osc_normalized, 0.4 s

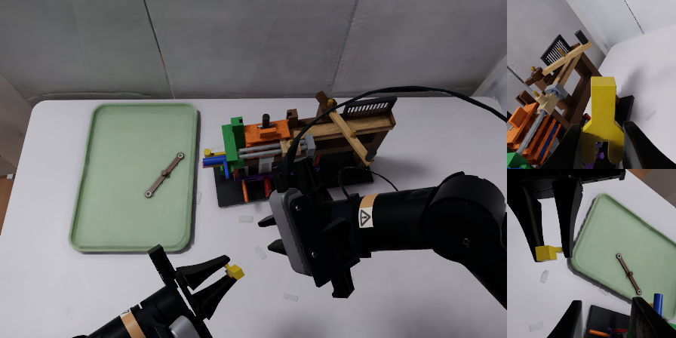R 201 -14 375, 12 72 -68, 81 32 49, 27. L 173 50 279, 57 -81 -14, -72 -42 -55, 23. Camera 67 12 864, 41 -1 -91, -1 -100 0

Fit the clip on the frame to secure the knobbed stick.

[-0.096, 0.141, -0.108, -0.024, -0.081, 0.173, 0.47, 0.003, 0.000, 0.013, -0.022, -0.003, 0.013, 0.99]
